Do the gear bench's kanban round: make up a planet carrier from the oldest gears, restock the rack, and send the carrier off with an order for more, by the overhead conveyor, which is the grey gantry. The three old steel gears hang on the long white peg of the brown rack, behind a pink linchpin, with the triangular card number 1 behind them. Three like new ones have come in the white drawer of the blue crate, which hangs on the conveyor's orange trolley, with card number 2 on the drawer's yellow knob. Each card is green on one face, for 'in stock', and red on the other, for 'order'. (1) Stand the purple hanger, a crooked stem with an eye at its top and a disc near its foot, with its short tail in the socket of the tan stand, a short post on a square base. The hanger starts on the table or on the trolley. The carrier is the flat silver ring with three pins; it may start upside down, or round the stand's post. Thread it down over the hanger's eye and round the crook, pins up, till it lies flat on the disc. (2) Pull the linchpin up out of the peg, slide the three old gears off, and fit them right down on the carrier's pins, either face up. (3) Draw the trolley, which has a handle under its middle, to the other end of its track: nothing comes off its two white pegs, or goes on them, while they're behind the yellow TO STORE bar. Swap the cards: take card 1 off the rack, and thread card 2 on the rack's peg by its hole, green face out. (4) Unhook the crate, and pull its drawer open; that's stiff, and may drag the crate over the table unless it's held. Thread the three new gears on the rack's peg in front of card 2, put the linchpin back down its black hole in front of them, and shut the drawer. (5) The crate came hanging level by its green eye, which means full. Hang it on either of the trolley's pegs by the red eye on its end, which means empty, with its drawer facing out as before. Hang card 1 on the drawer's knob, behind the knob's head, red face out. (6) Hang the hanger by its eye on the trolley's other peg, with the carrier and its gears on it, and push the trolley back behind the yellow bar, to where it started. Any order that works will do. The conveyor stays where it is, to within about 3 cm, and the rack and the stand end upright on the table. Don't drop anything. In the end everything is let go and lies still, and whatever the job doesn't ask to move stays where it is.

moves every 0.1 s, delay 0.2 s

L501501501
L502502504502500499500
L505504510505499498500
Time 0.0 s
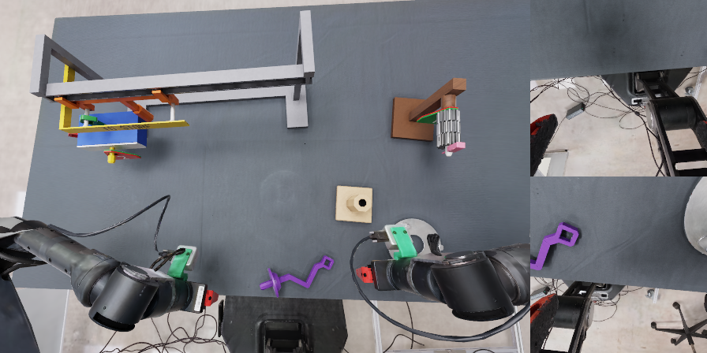C581 R555643217493599487600508506098 L451643205508596474599490492099

L506506516507498497500
L508508520509497496500
L508510525511496496500
L507510530512495495500
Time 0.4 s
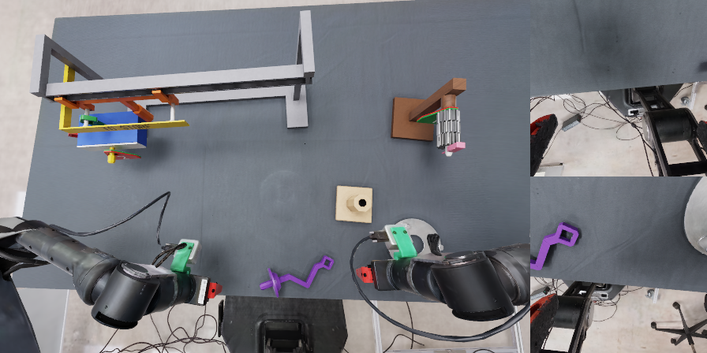C581 R555643217493599487600508506098 L454645212513598484599486492099

L507510534513495495500
L504509538515494496500
L503508541517495496500
L501506543518495496500
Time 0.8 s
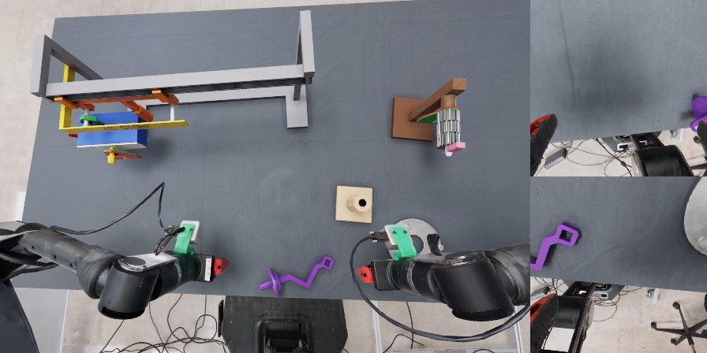C581 R555643217493599487600508506098 L457649227520598506598481496099

L498504544519494497500
L494502545520494498500
L491500545521494499500
L487497544521494500500
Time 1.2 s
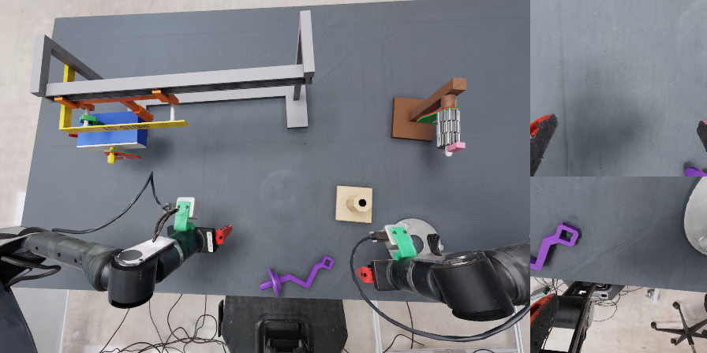C581 R555643217493599487600508506098 L457650247523591535597477497099

L485494541521494501500
L482491539521494502500
L481489536521495503500
L479487533520496503500
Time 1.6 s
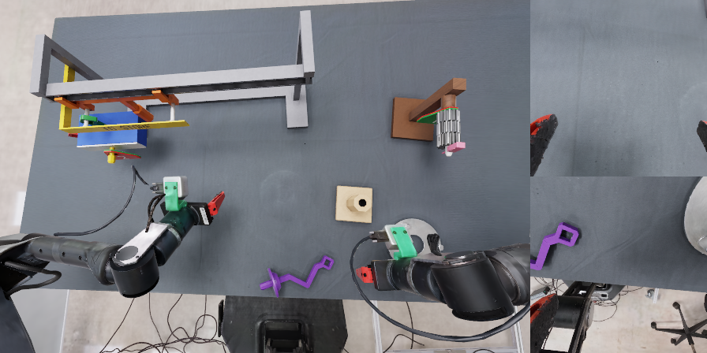C581 R555643217493599487600508506098 L451647266518575564598479497099

L478485528520496504500
L477483524519496505500
L480483519518496505500
L481483516517496505500
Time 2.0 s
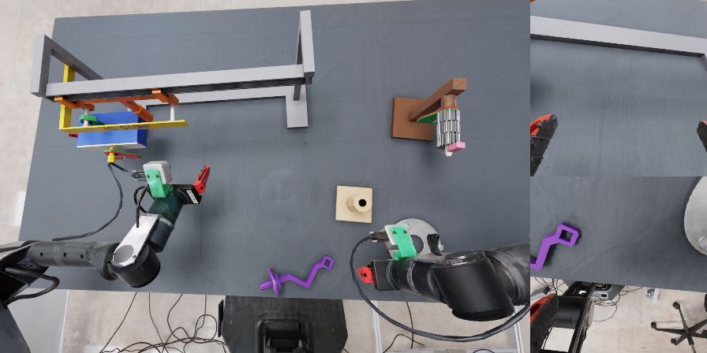C581 R555643217493599487600508506098 L442640279510552585599485498099

L483484512515497505500
L485485509513498505500
L487486506512498505500
L490488504510499504500
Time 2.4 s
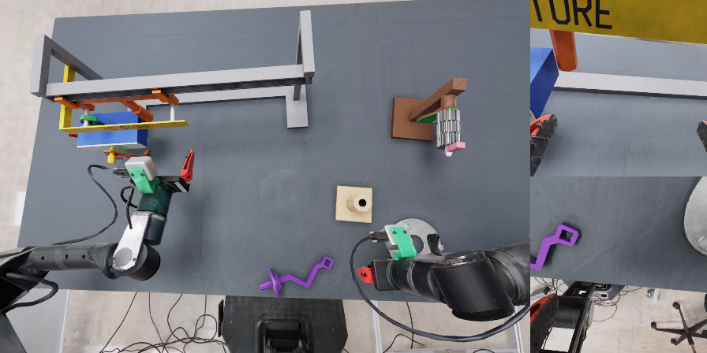C581 R555643217493599487600508506098 L435632285503532595600493499099

L493491502508499503500
L494493501506499503500
L498496500503500501500
hold
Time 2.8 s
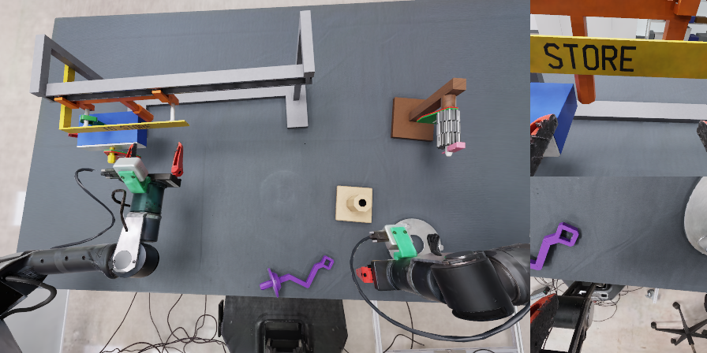C581 R555643217493599487600508506098 L432627287500519598600499501099

hold
hold
hold
hold
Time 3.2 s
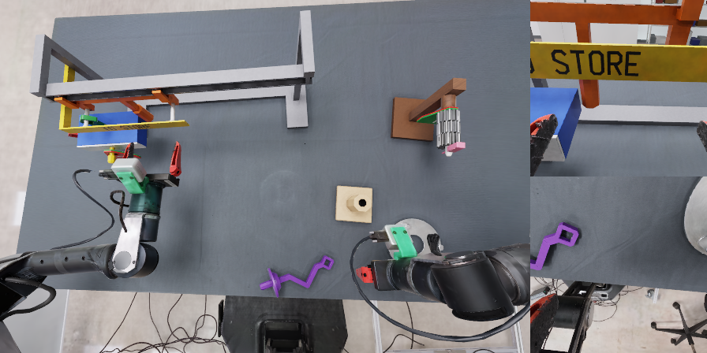C581 R555643217493599487600508506098 L431627287499519598600500501099

L495501507503499500500
L480504521511497502500
L467509529515497505500
L471512522511498506500
L484508509504498504500
L496503502
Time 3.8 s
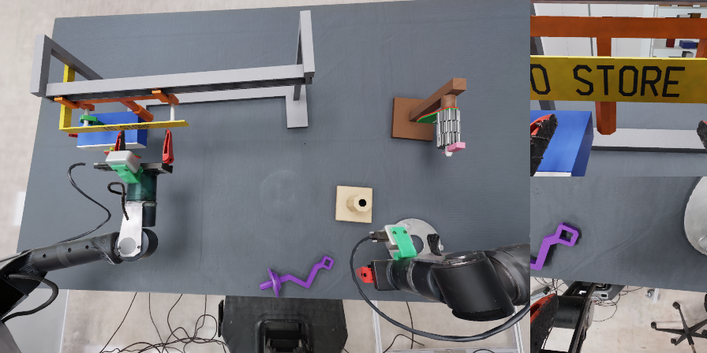C581 R555643217493599487600508506098 L422629296496501600600504504099

hold
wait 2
L499502513
L497505539
L496502548500499499500
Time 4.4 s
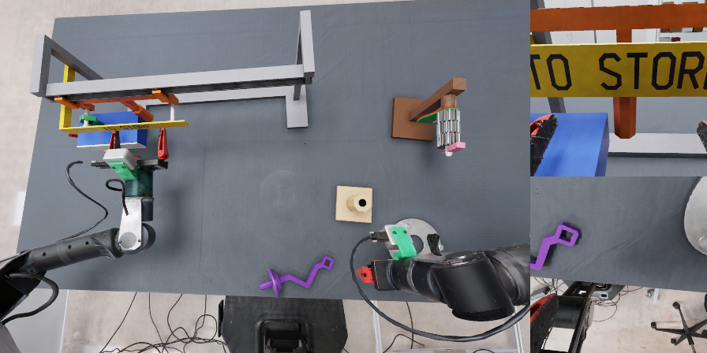C581 R555643217493599487600508506098 L420630298495501600600505505099

L501495530
L504494511
L503498503
L502499501
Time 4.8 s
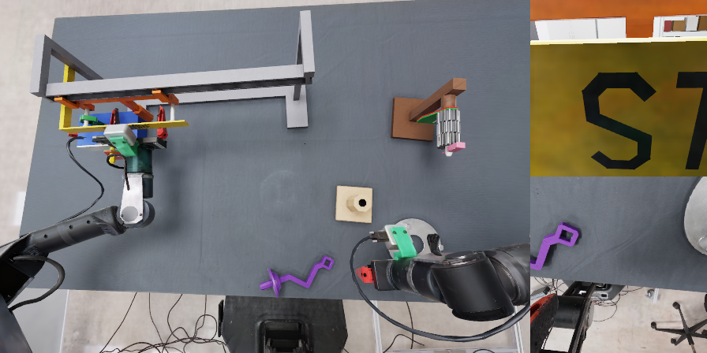C581 R555643217493599487600508506098 L418631310494501600600505506099

L502499501
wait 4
L500500500500500500460
L500500500501500500460
L500500500500500500460
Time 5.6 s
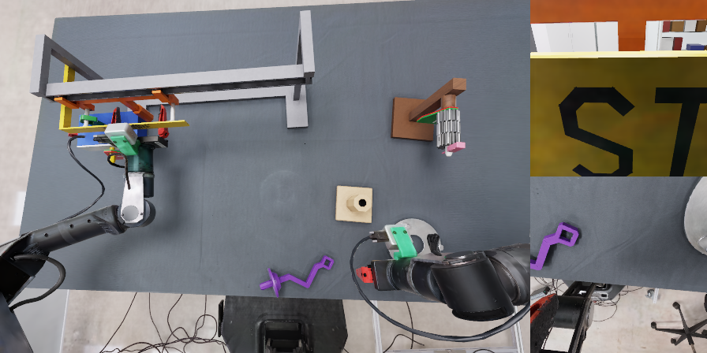C581 R555643217493599487600508506098 L419631310494501600600505506085

L500501499500500500460
L500500499500500500470
L499500500500500500487
hold
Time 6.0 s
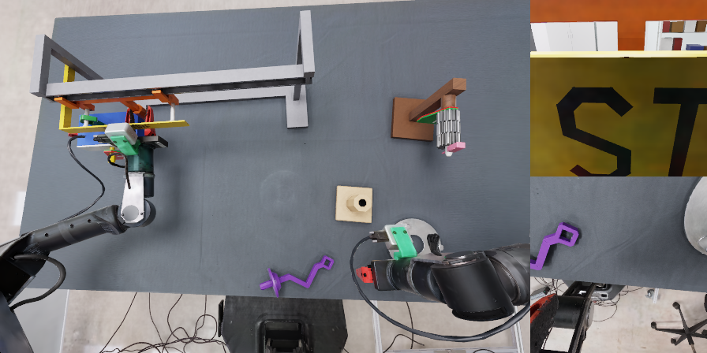C581 R555643217493599487600508506098 L419631310494501600600504505026

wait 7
L503500500
L506500500
L511500500
L516500501500501500500
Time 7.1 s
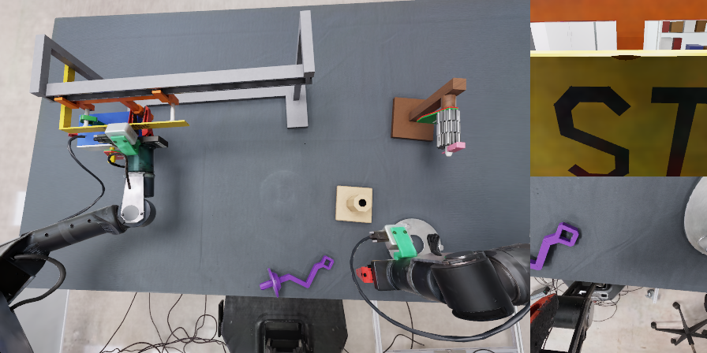C581 R555643217493599487600508506098 L419631310494501600600504505024

L515501501
L519501501499503500500
L523500501499504500500
L526500501499504499500
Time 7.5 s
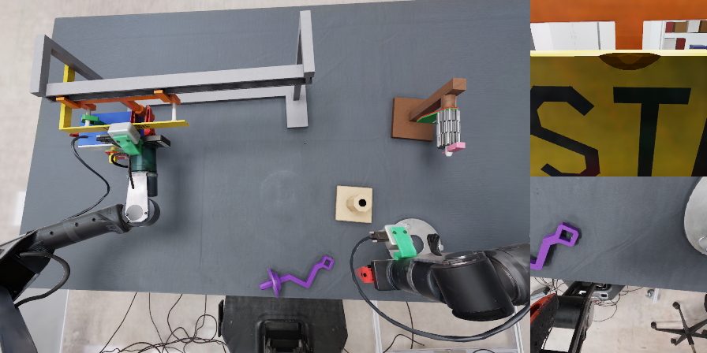C581 R555643217493599487600508506098 L421631310493501600600505507024

L522500501500503498500
L523500501500503498500
L524500501499504499500
L526500501499504500500
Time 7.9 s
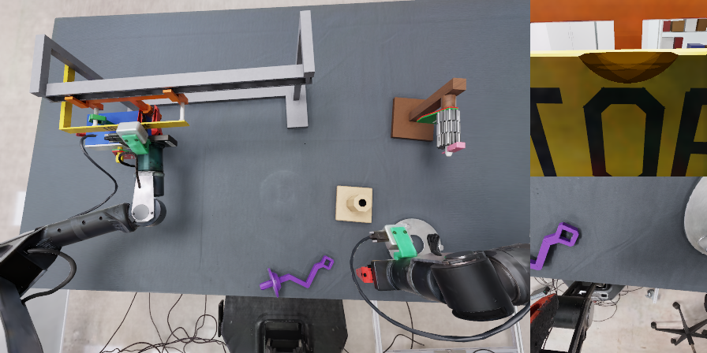C581 R555643217493599487600508506098 L425631310494501600600504506024

L528499501499504499500
L529499501500504499500
L529499501500504499500
L528499501499504499500
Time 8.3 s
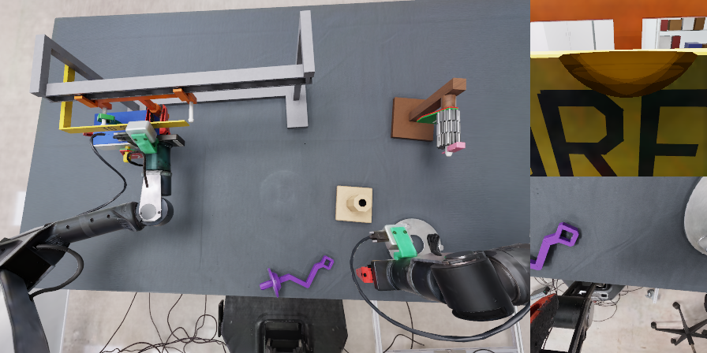C581 R555643217493599487600508506098 L431631311495502600600505505024

L527499501499504499500
L525499501500504499500
L525499501500504499500
L526499501500503499500
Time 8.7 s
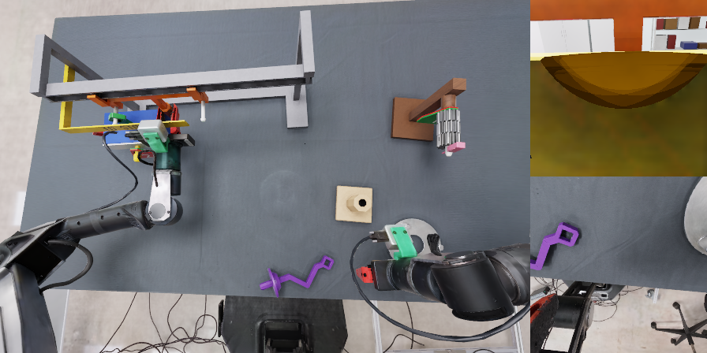C581 R555643217493599487600508506098 L437631311497502600600505503024

L526499502500503499500
L527499502499504499500
L525499501499504500500
L524498501500503500500
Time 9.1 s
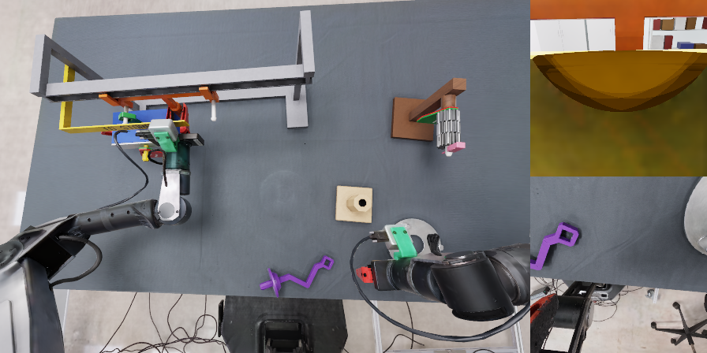C581 R555643217493599487600508506098 L443631311499503600600504501024

L524498501500503499500
L526498501500504499500
L527498501500504500500
L525498501499503500500
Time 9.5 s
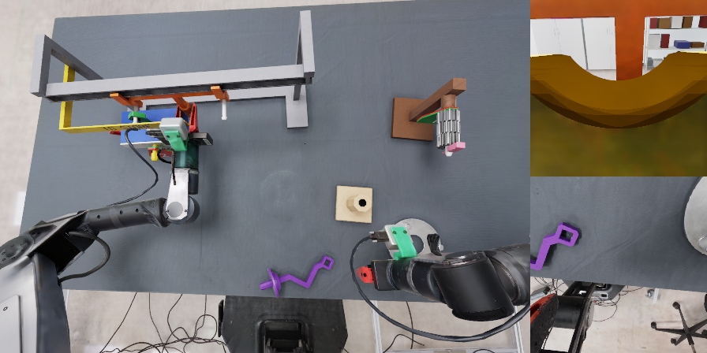C581 R555643217493599487600508506098 L448631312500503600600504500024

L524498501499503499500
L525498501500504499500
L526498501500504500500
L526498501500503500500
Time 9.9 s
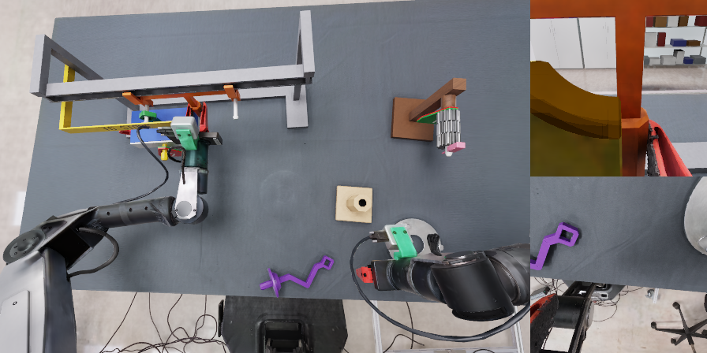C581 R555643217493599487600508506098 L454631312502504600600504498024

L524498501500503499500
L524497501500503499500
L525497501500503499500
L526497501500504499500
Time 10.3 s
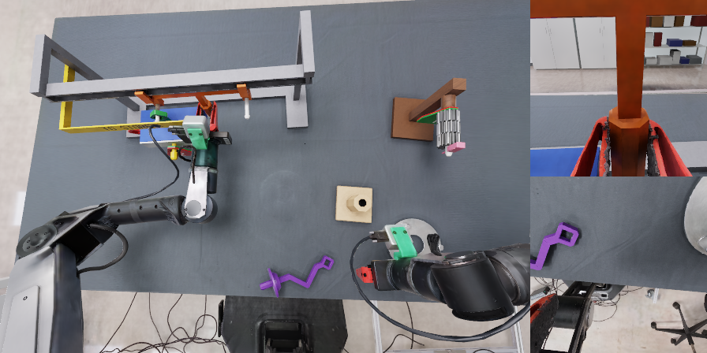C581 R555643217493599487600508506098 L460631312503504600600504497024

L527497500500504500500
L524497500500504500500
L524497500500503499500
L523498501499503500500
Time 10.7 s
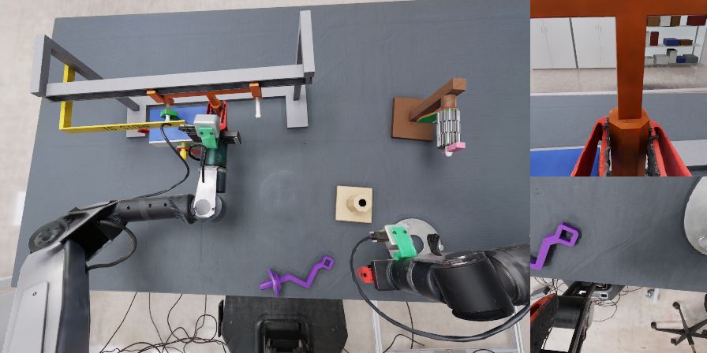C581 R555643217493599487600508506098 L466631313505505600600504495024

L523497501499503500500
L522497500500503499500
L520497500501503499500
L519497500500503500500
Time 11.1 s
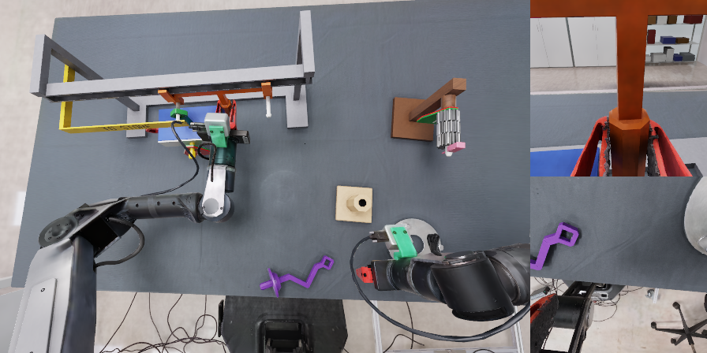C581 R555643217493599487600508506098 L471631313506506600600504494024

L516498499
L515497500
L515497500
L515497500
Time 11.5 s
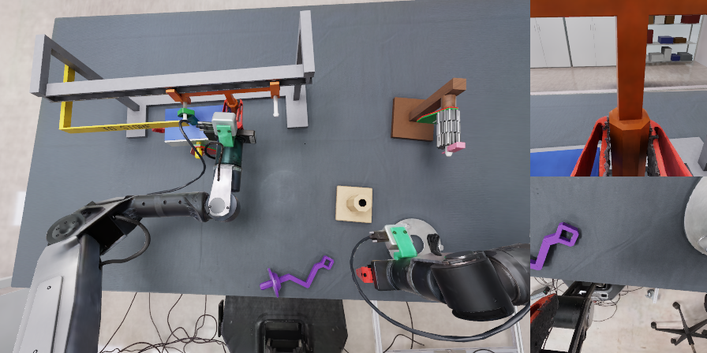C581 R555643217493599487600508506098 L474631313507506600600504493024

L515497500500503499500
L514497500500503500500
L514497500
L514497499
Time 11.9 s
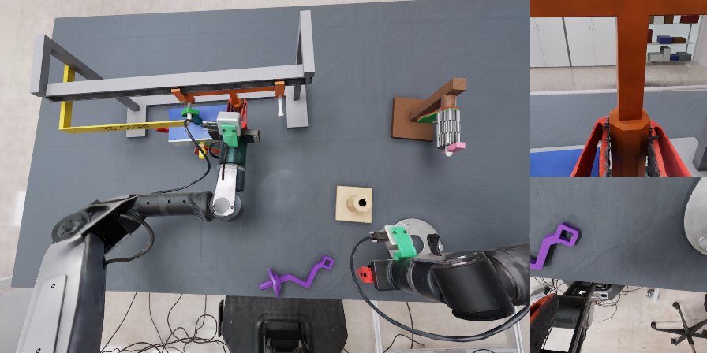C581 R555643217493599487600508506098 L476631313508506600600504492024

L513497499
L512497500
L511497500
L511497500
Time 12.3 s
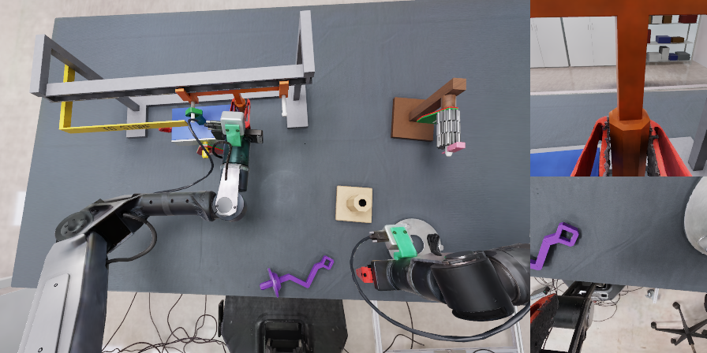C581 R555643217493599487600508506098 L478631313508506599600504492024

L511497500
L511497500
L511496499500503499500
L511497499
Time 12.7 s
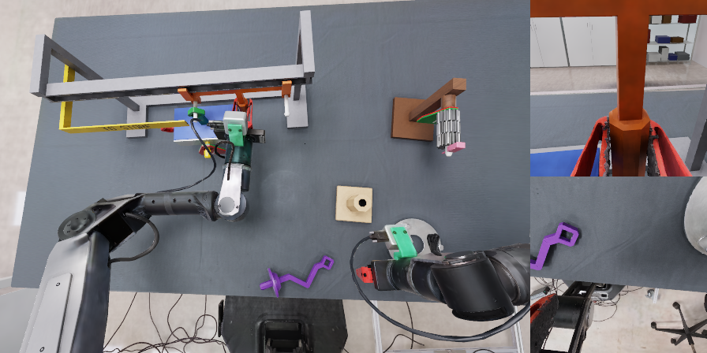C581 R555643217493599487600508506098 L479631313508506599600504492024

L510497500
L510497500
L511497500
L511497500
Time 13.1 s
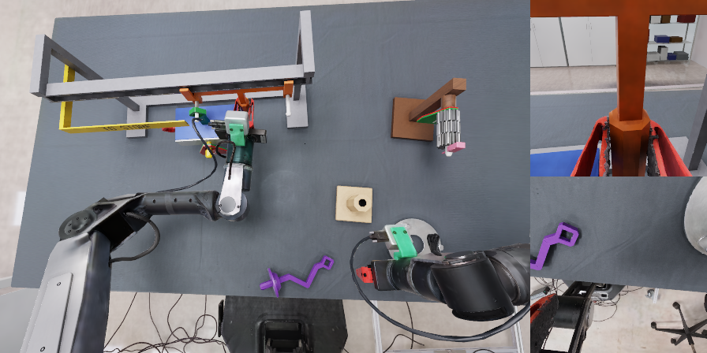C581 R555643217493599487600508506098 L480631313509506599600504491024

L511497499
L510496499
L509497499
L508497500
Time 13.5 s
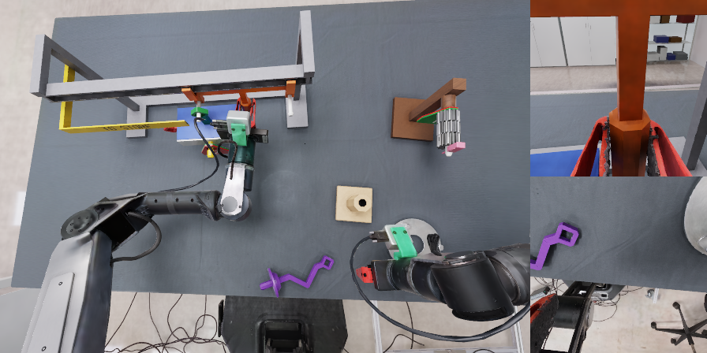C581 R555643217493599487600508506098 L481631313509506599600503491024

L508497500
L508497500
L507497500
L504498500
L504498500
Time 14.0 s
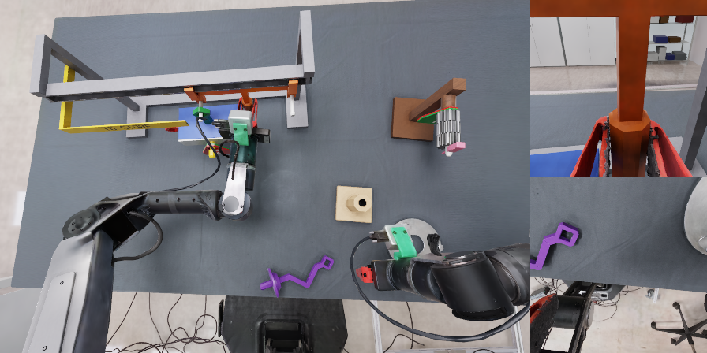C581 R555643217493599487600508506098 L482631314509507599599503490024

L503498500
L503498499
L503499499
L503499499500501500527
L503499499500501500527
L498500500500499500515
L492502501
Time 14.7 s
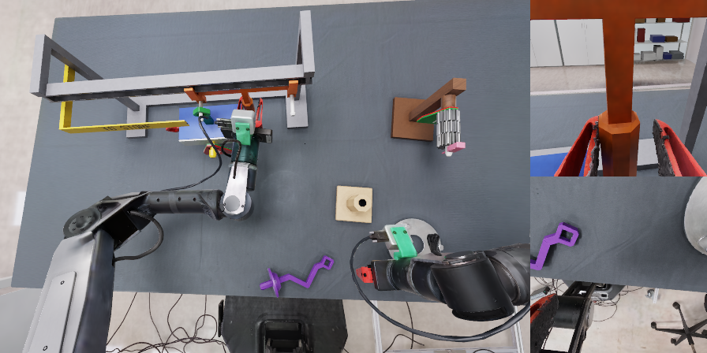C581 R555643217493599487600508506098 L485630313512507599599503487049

L491503501
L492503501
L495502501
L497502500
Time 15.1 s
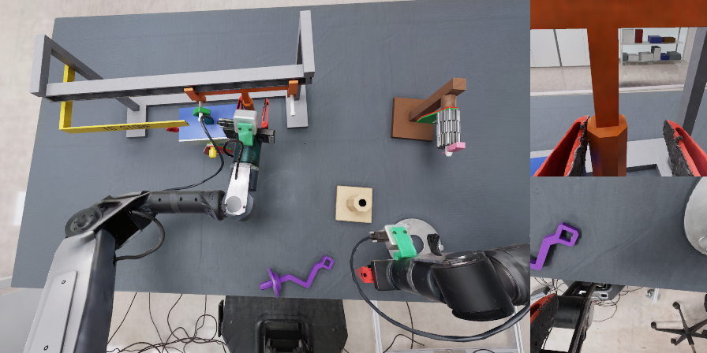C581 R555643217493599487600508506098 L485630313512506599599503488050

L498502500
L498501500
L498501501
hold
hold
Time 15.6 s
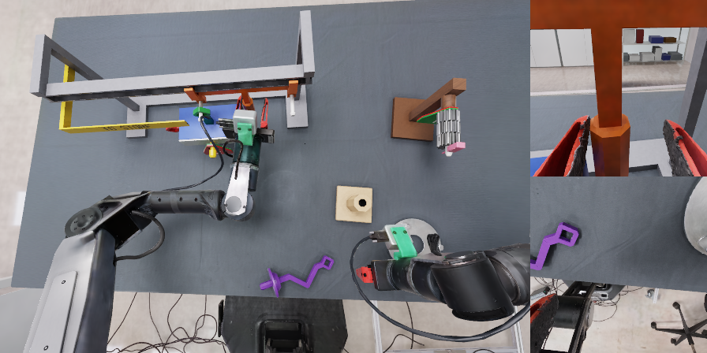C581 R555643217493599487600508506098 L485630313512506599599503488050

hold
R499501500
R497502500500497501500
R494504500501493503500
R490508500502490505500
R487510498501488507500
R484512497501485508500
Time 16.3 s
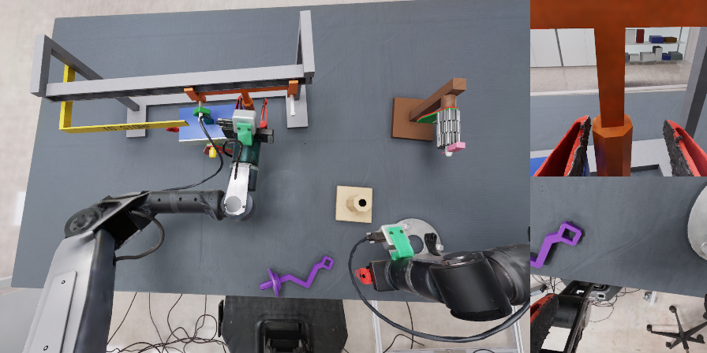C581 R553644218491599489598511515098 L484630313512506599599503488050

R482514498502483508500
R480516496503481509500
R478517495504479511500
R476517493505478511500
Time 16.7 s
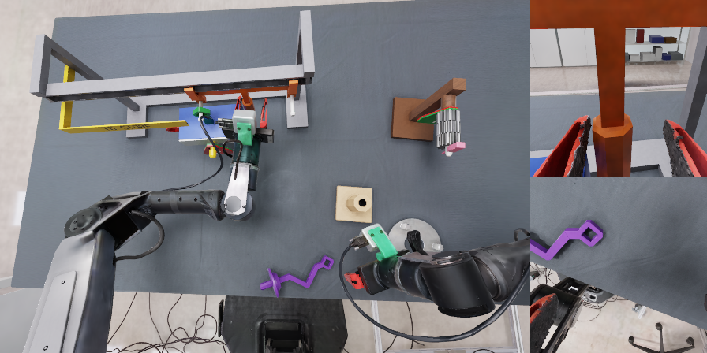C581 R546648218482598490590521539098 L484630313512506599599503488050

R476518492506478511500
R473518490506476512500
R473517489507476512500
R473516489508476512500
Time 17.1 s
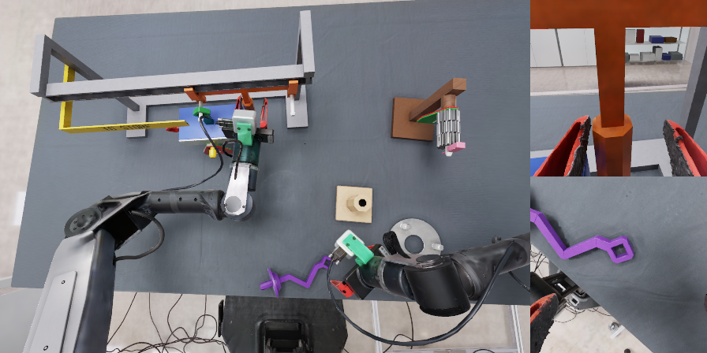C581 R537654217469595493567527569098 L484630313512506599599503488050

R473516488509476512500
R473515488510477512500
R473513486511478512500
R474512486512479512500
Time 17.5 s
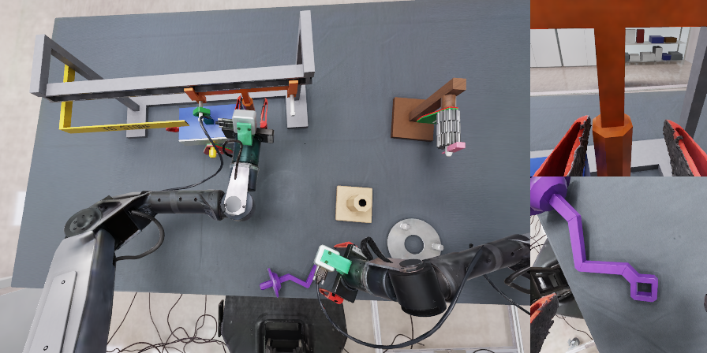C581 R527660215456590495533522592098 L484630313512506599599503488050

R475511485512480511500
R476510485511482510500
R477508485511483509500
R479506486511485509500
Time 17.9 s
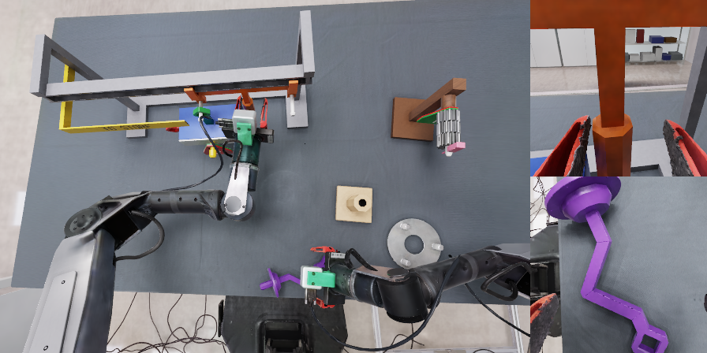C581 R517663212444583497502505600098 L484630313512506599599503488050

R481505487511487508500
R485504489510489506500
R486503489508491506500
R488502491506492505500
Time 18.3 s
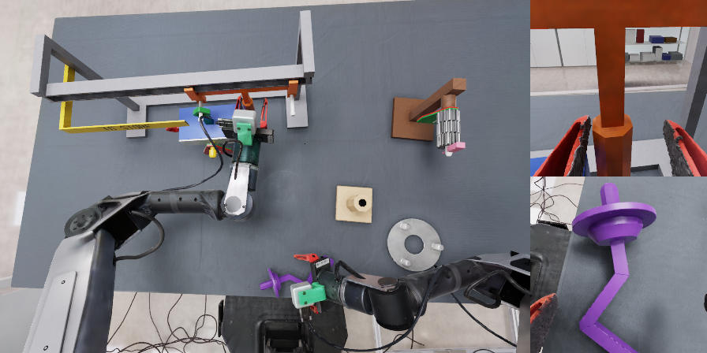C581 R510665208436577500482486597098 L484630313512506599599503488050

R492503493504494503500
R495502496503497502500
R497501498
R498501498
